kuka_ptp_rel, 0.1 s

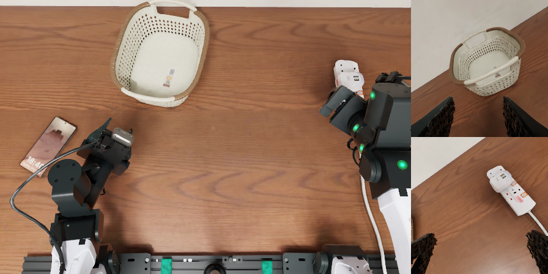R joints 0 61 55 -36 6 30, 327 -276 243, 72 -14 -68, -43 -86 -27, 93. L joints 5 44 10 21 23 30, 293 217 186, 93 -30 -23, -37 -83 -41, 45. Camera 36 37 893, 32 -1 -95, 0 -100 1

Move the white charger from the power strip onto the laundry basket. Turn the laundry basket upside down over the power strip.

R: PTP_REL {A1 -0.25, A2 4.95, A3 4.74, A4 -2.88, A5 0.74, A6 2.89}
L: PTP_REL {A1 0.75, A2 3.60, A3 0.90, A4 2.23, A5 2.31, A6 3.69}
L: GRIP(45.3)
